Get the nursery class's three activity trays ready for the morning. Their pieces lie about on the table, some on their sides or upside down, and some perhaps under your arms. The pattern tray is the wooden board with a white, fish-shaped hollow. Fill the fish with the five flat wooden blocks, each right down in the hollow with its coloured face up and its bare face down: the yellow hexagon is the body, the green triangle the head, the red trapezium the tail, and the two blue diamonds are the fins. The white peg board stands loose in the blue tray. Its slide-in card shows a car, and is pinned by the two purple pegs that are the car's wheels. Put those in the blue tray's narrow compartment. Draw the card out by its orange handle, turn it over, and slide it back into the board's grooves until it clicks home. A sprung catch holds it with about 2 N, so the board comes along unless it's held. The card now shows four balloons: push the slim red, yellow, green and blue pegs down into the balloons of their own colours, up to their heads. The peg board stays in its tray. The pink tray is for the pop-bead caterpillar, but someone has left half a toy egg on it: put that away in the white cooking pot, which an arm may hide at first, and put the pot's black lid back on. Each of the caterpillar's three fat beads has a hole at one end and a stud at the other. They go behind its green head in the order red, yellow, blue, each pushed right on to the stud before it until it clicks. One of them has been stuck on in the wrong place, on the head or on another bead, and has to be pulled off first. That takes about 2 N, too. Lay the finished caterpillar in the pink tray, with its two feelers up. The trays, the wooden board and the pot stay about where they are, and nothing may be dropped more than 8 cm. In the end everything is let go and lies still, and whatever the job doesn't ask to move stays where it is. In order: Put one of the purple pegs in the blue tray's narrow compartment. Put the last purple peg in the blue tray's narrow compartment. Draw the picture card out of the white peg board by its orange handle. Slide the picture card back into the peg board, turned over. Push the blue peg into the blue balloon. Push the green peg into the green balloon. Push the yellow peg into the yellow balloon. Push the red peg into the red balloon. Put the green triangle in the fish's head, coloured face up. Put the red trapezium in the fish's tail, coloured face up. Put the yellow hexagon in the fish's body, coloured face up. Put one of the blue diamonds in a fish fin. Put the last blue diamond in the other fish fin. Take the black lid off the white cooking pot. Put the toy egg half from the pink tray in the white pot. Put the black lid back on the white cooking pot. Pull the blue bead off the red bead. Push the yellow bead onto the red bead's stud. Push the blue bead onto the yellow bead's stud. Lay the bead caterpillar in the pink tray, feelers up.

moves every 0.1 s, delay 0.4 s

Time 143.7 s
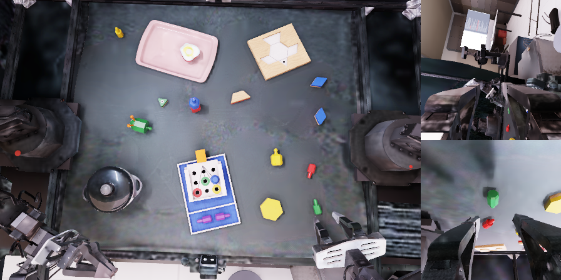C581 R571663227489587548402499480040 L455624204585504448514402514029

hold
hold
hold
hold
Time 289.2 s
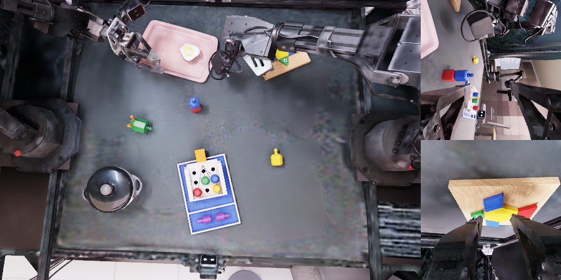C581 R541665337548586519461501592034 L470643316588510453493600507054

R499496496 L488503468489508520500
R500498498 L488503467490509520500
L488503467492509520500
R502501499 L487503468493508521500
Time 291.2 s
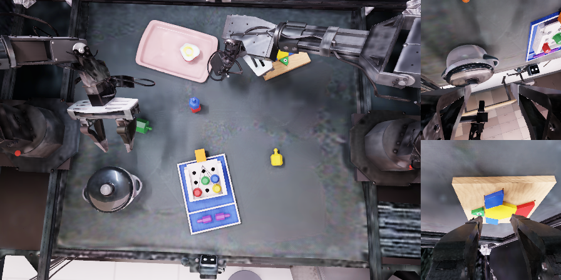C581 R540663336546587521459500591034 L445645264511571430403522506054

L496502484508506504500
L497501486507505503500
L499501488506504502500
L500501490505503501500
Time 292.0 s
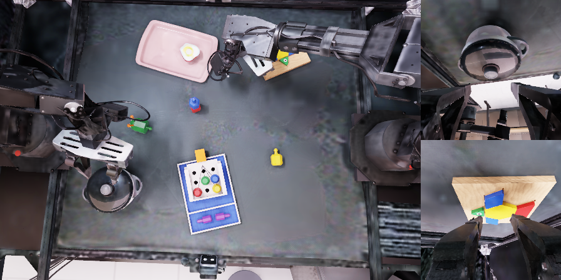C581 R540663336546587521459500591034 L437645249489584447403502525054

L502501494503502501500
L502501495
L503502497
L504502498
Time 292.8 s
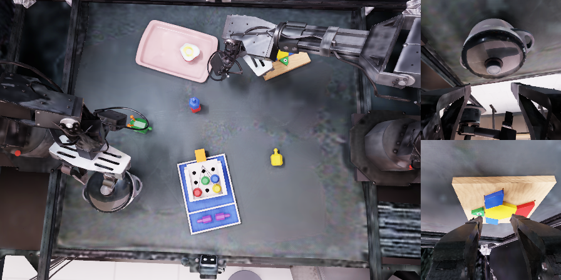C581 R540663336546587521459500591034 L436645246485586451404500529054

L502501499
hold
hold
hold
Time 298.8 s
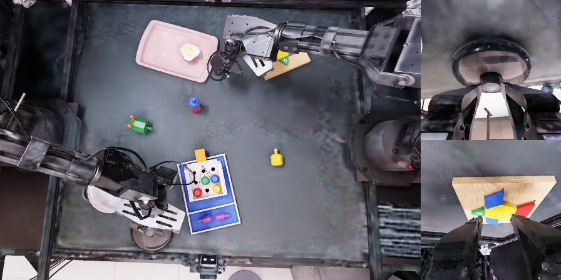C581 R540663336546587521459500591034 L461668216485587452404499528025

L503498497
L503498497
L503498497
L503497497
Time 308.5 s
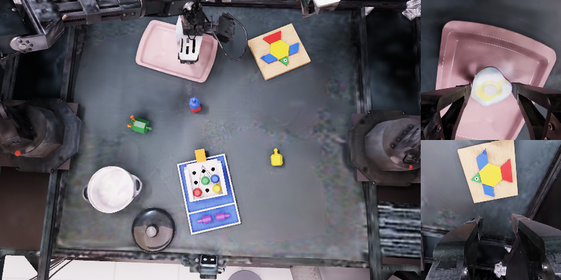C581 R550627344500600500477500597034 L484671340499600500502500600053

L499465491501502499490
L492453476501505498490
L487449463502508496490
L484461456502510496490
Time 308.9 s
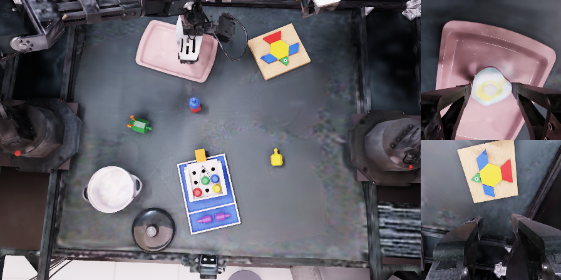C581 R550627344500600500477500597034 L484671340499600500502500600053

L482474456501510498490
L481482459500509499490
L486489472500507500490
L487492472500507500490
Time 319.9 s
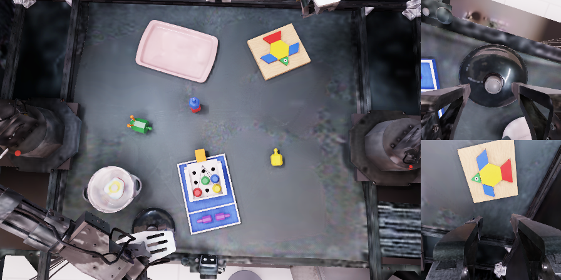C581 R550627344500600500477500597033 L463667215501600499597499524056

L496504505
L497502504501500501492
L498501502501500501492
L499501501500500501484
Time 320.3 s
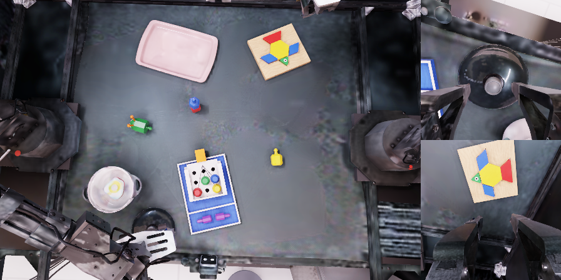C581 R550627344500600500477500597033 L463667215501600499597499524056

L499500501500500500484
L500500500500500500484
L500500500500500500484
L501499499500500500484
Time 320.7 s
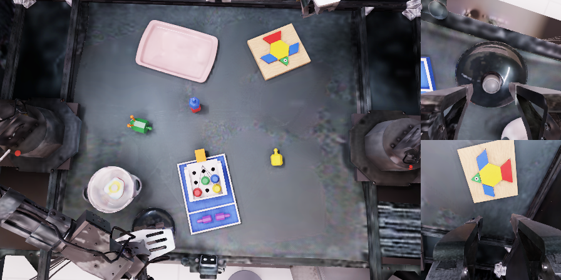C581 R550627344500600500477500597033 L462668216500600500597500524046

L501499500500500500484
L501499500500500500485
L501499500500500500492
L501500499500500500492
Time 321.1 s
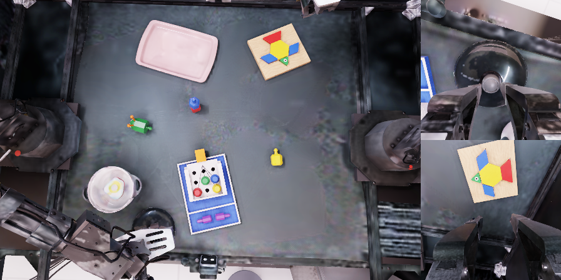C581 R550627344500600500477500597033 L462668216500600501597500524025

L501483499499500499492
L501466499
L501447501496500495490
L501435503493500491490
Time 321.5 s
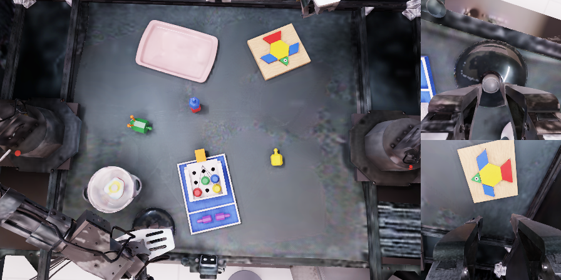C581 R550627344500600500477500597033 L462668216500600501597500524025

L493433509491500489490
L485438518492500489490
L478454525494501492490
L476469528496500495490
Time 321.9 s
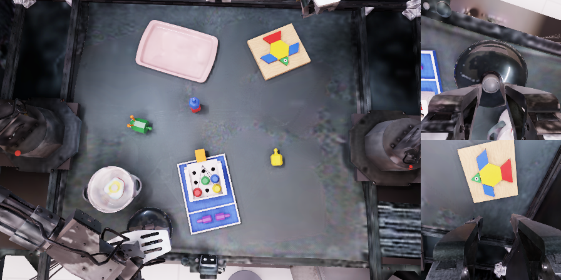C581 R550627344500600500477500597033 L461658217501600500597499524025

L475478530498500496490
L483487522
L483489522499500498490
L480489526498499497490
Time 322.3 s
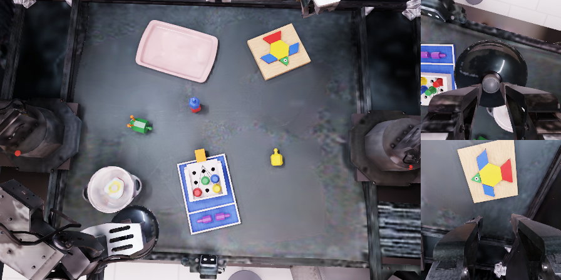C581 R550627344500600500477500597033 L455639222512599490597490523025

L475487530498499497490
L482492522
L484508519502499503490
L482523521505499507490
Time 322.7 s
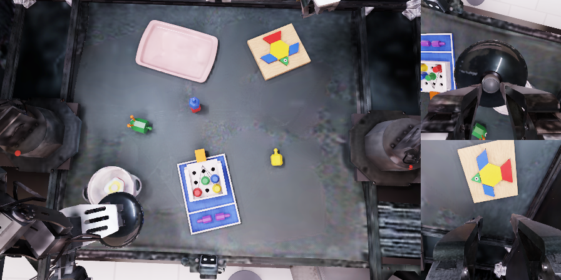C581 R550627344500600500477500597033 L448633230516598488596487523025

L482525521505499508490
L487528515507499509490
L492530509508499511490
L496531506508499511490
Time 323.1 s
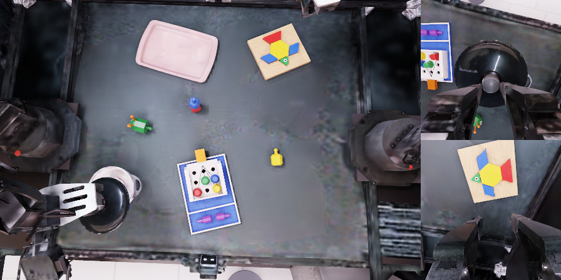C581 R550627344500600500477500597033 L441631237517598488596487523025

L497527505507499509490
L497523504504499506490
L499519504502499503490
L499517503
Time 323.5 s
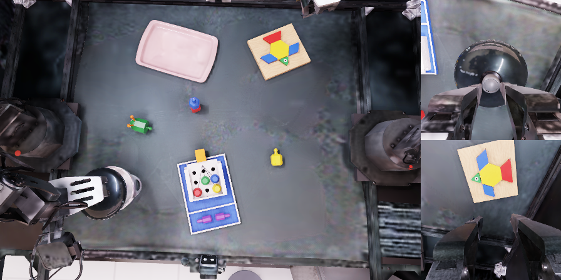C581 R550627344500600500477500597033 L438640241507600496597494523025

L500514503
L499513503
L499512503
L499511503
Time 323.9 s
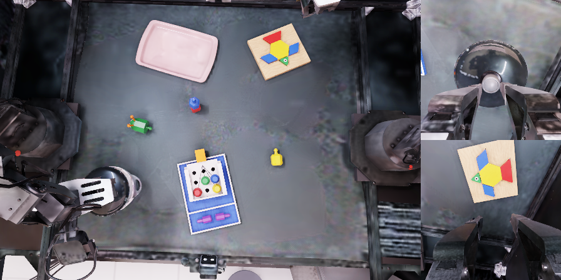C581 R550627344500600500477500597033 L437646242502600500597498523025

L499511503
L499510503
L499508503
L500506503
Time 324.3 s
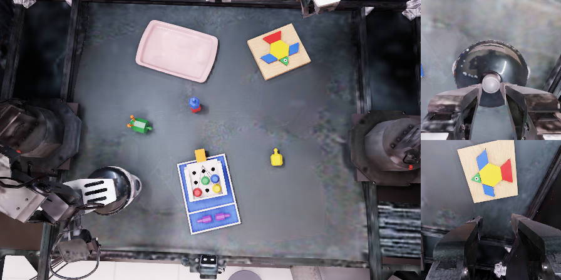C581 R550627344500600500477500597033 L437649242502600500597498523025

L499506503
L499505503
L500504502
L500502502
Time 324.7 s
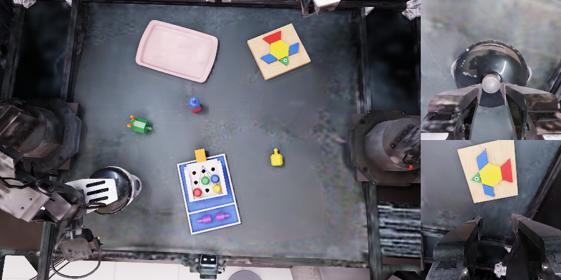C581 R550627344500600500477500597033 L437651242502600500597498523025

hold
hold
hold
hold
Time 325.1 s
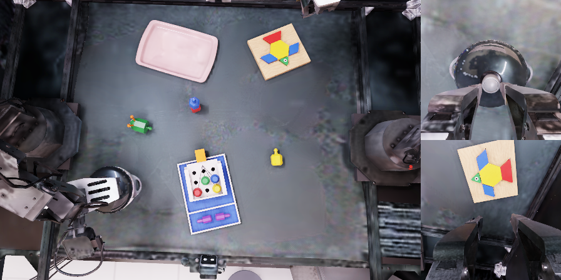C581 R550627344500600500477500597033 L437652243501600501597499523025

L500502499
L499504499
L499505500
L499505499
L499505499
L499505500
L499503499
L499503500
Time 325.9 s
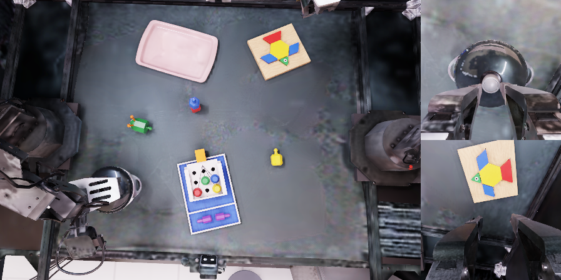C581 R550627344500600500477500597033 L437653243501600501597499523025

L500502499500500500514
L500503499500500500508
L499502500
hold
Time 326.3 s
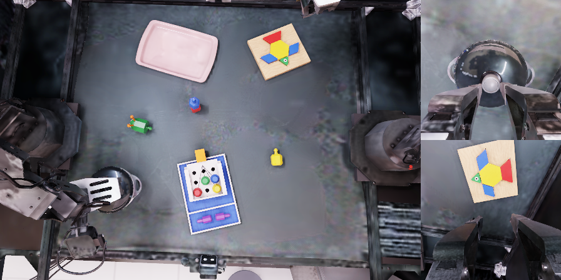C581 R550627344500600500477500597033 L437654243501600500597499523025

hold
hold
hold
L501485499
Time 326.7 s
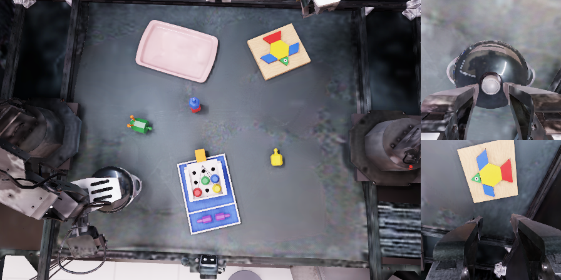C581 R550627344500600500477500597033 L437655243501600501597499523033

L503470499
L513456507496496493517
L522451515492491487517
L529460524493488487511
L530472529496487491500
L528481528498488494500
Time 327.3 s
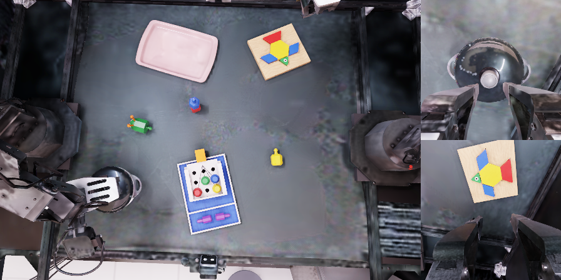C581 R550627344500600500477500597033 L436650243500600501597500524036

L529488529499489496500
L531494530500489499500
L531499531501489501500
L531501531501489501500
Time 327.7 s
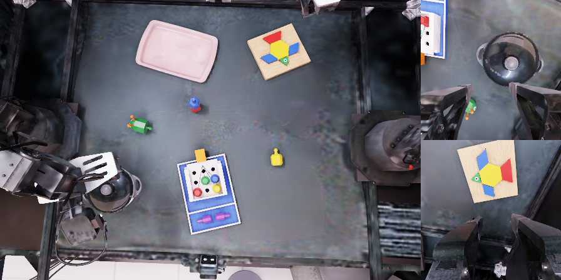C581 R550627344500600500477500597033 L444639251511599495592492538049

L532502532501490501500
L531502532501491501500
L532501533501492500500
L532501533501492500500
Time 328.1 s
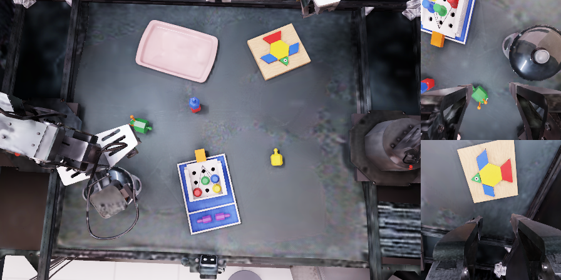C581 R550627344500600500477500597033 L454638262511599498586492551049

L531502533501493500500
L531502534501493500500
L532501534500494499500
L531501533500495499500
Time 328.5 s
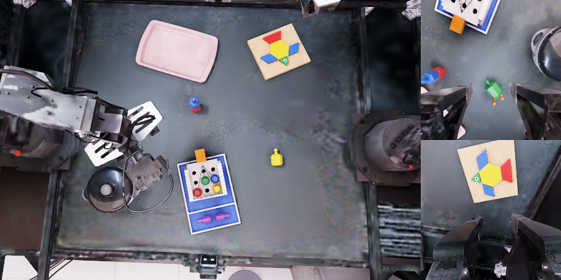C581 R550627344500600500477500597033 L463640273508600500579494561049

L530505532500495500500
L529508531500496500500
L527509529500496500500
L520505521
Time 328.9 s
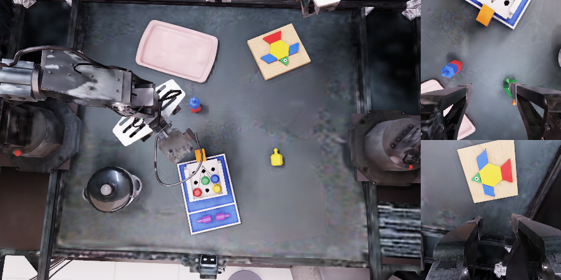C581 R550627344500600500477500597033 L473643284506600501574494567049

L516506516500498500500
L514507513500499500500
L513508512500499501500
L512506511
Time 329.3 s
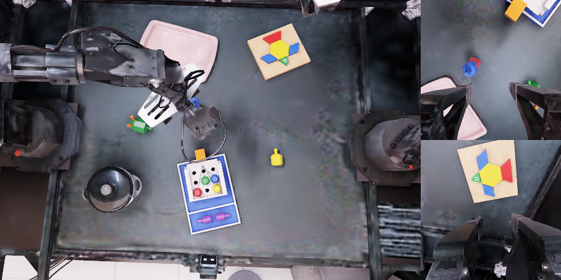C581 R550627344500600500477500597033 L481647293504600501570496571049

L510504509
L509501508500500499500
L509499507
L508499507500500499500
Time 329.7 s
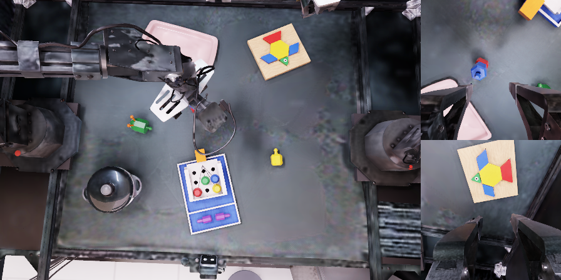C581 R550627344500600500477500597033 L485652297501600501569499573049

L507498507
L507498506500500499500
L508497506
L507496505
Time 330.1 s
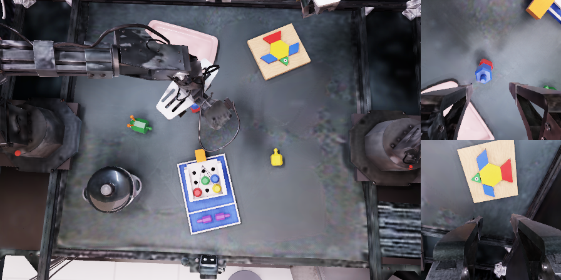C581 R550627344500600500477500597033 L486655299500600501568500573049

L506494505
L505494504
L505493503
L505493503
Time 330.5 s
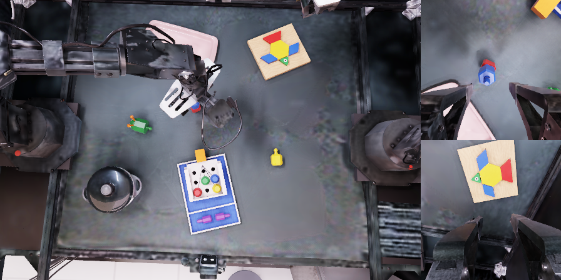C581 R550627344500600500477500597033 L487656300498600500568501573049

L505493503
L504494503
L502495501
L501496501
L502496500
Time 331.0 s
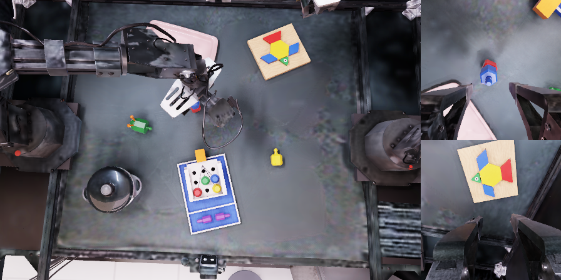C581 R550627344500600500477500597033 L488656300499600500568500573049

L501497500
L500498500
L500498500
hold
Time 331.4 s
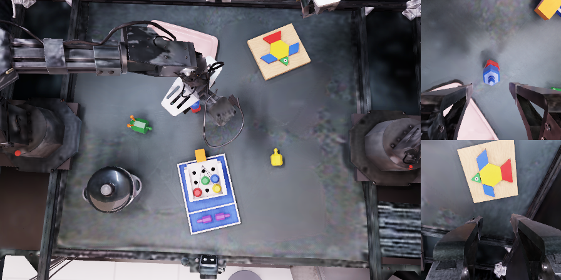C581 R550627344500600500477500597033 L488656300500600501568500573049

hold
hold
hold
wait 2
R495505496494497505517 L499515500500499501500
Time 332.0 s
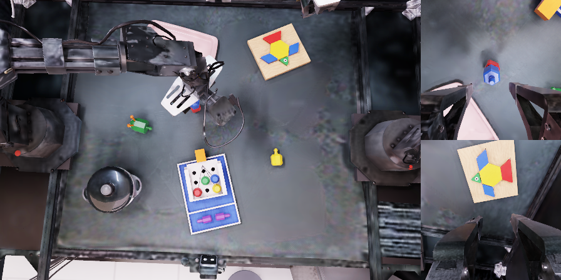C581 R550627344500600500477500597033 L489655300500600501568499573049

R489511493489493510517 L499530499
R491509495491495508510 L497529499
R492512494490496509500 L496525499
R490513491488494512500 L496521499
R486515490486493516500 L495517499
R486516490485494517500 L495513499
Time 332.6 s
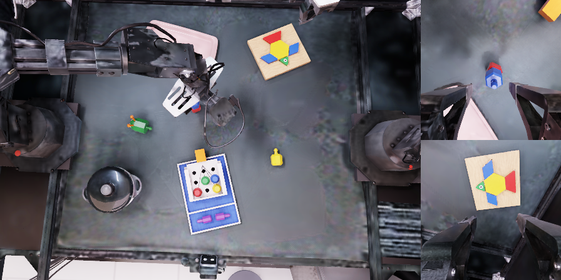C581 R547629342493600493471505596049 L490658301502600501568498573049

R485515489486495517500 L495511499
R485515489486496518500 L495510499
R485515489486498519500 L495510498500499503500
R485515489486499519500 L495509499
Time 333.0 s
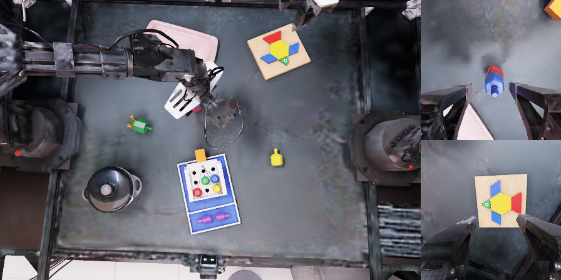C581 R543633339479595479461512591050 L490662301502600501568498573049

R484514489486500519500 L496508499500500502492
R484514489486501519500 L498505499500500501492
R484515489487503520500 L499503499500500501484
R483514489487504520500 L499501499500500501484
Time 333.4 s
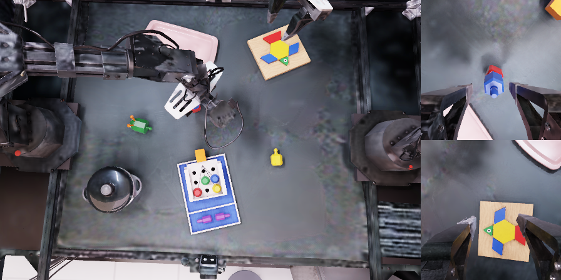C581 R537637335461584463453516587050 L489663301501600501568498574049

R483514489488506520500 L500500500500500500484
R483514488488507520500 L501499499500500500484
R481516487488509519500 L502485500500499496484
R479516487489511519500 L503470501501497493492
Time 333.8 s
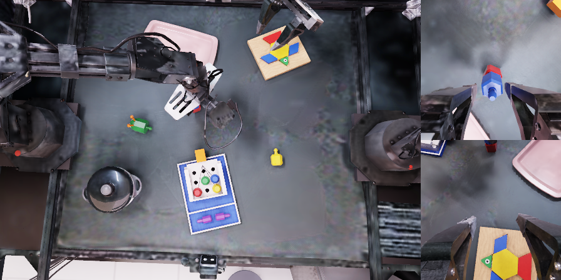C581 R531642331442566452448516584050 L488664301500600501567499574034

R477521484490511516500 L504469503501494487492
R475525483491512514500 L505474505502493483492
R477522482493509511500 L504483506502493485490
R485513487495505506500 L505486508501492483490
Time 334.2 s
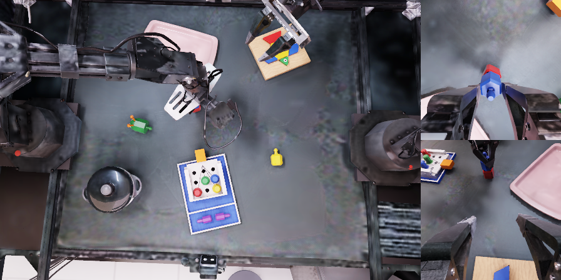C581 R524648327425544450451514586050 L488663301501600501567499574026

R493505493497502502500 L506487509501490480490
R497502496 L507489511502488478490
R497501495 L507490510501488477490
R497501494 L507492510501488477490
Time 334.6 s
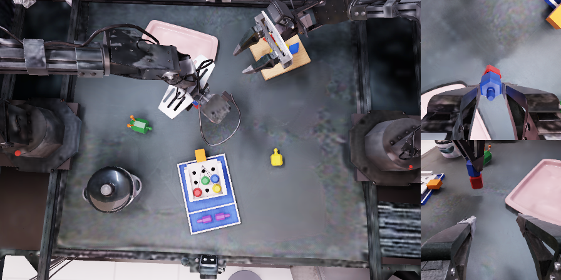C581 R516655323414527457459513590050 L490657301516599503560487579026

R497501494 L507493510501488477490
R496500494 L507494511500488478490
R496500495 L507494511500488478490
R496500496 L507494512500488477490
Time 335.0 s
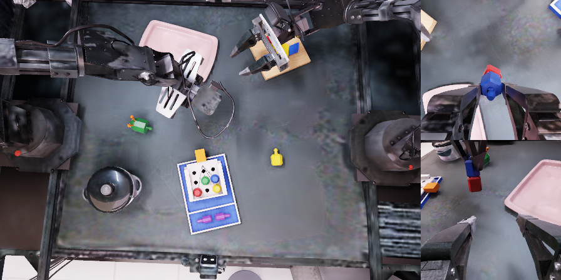C581 R515656323413526459461514591050 L492655304539592507545474585026

R496500496 L508494512500489477490
R496499497 L507494512500489477490
R496500496 L506495512499488477490
R496499497 L506497512499489478490
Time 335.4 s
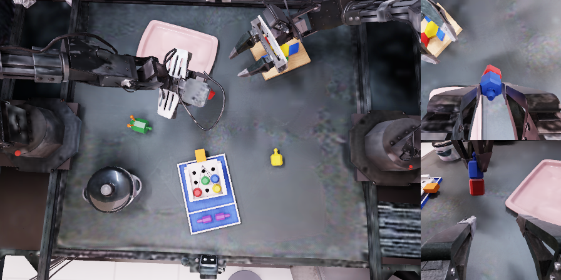C581 R514656322413526458461514591050 L494654306559579513525466591026

R495499496 L507498511499490478490
R495498498 L506501512499490478490
R494498498 L506501511499490478490
R495498498 L505505510499493483490
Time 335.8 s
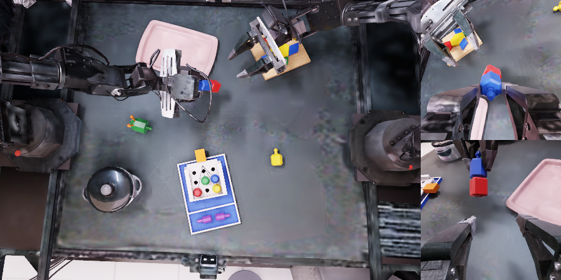C581 R513657322413526458461514591050 L496653309577561521503464593026

R496497498 L504506507500495488490
R497498498 L502507505500497492490
R497498498 L501507503500498494490
R497499498 L501505504500498495490
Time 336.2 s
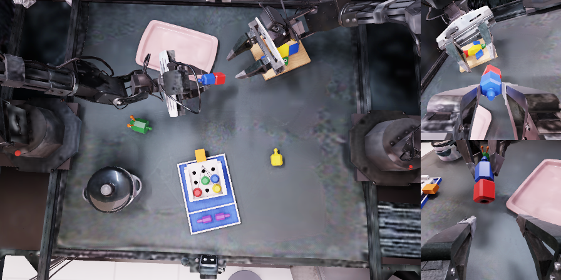C581 R512657322413526458461514591050 L499653313587540530483468593026

R497498498 L501505504500498495490
R497498498 L502506503500498495490
R498499499 L502503503500498495490
L501502502500499497490
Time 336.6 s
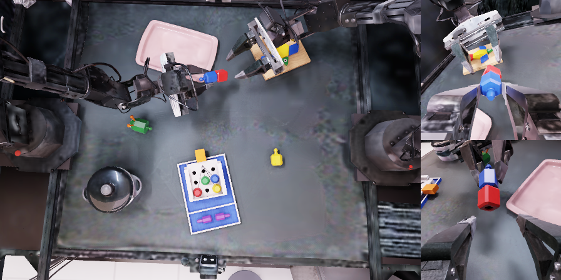C581 R512657321413526458461514591050 L500654315589531533476471593026

hold
hold
hold
hold
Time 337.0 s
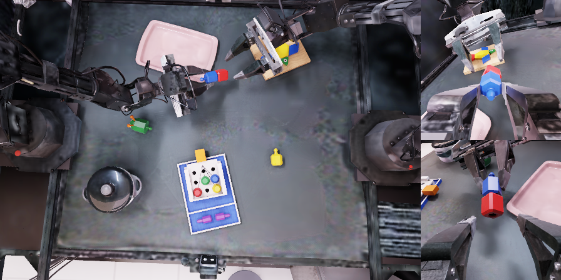C581 R511656321413525458460514591050 L500656316590527535473472592026

hold
hold
R491502493499501501500
R483504488
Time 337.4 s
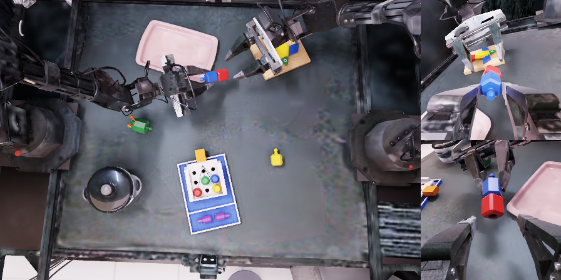C581 R511656321413525458460514591050 L500656316590526535472473592026

R484505488
R488505490
R490503496
R493502499
